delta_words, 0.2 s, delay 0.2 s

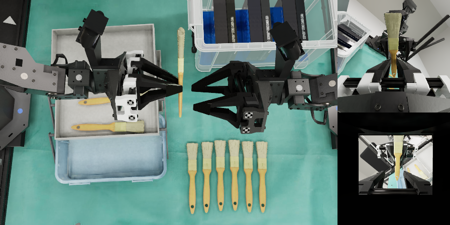R 39 527 128, -100 0 -1, -1 65 76, 47. L -1 521 147, 100 2 -1, 0 -65 -76, 12. Camera 799, -2 98 18, 100 2 0

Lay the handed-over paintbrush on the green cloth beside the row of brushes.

R left 4 down 17 near 1 tipright 2 open 1 L up 1 tipaway 0 close 12
